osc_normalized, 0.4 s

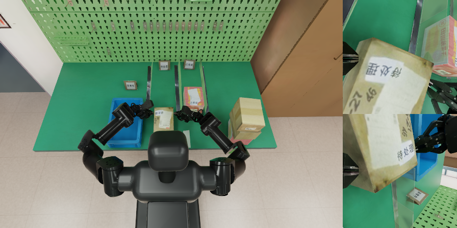R 537 -63 120, 43 75 -50, 90 -37 22, 0. L 536 117 129, 33 -54 -77, -93 -33 -17, 0. Camera -170 -5 1337, 50 -2 -86, -1 -100 1

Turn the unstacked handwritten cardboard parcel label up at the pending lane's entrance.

[0.101, 0.007, -0.134, 0.000, 0.000, 0.000, 1.00, 0.096, 0.001, -0.131, 0.001, 0.004, 0.003, 1.00]
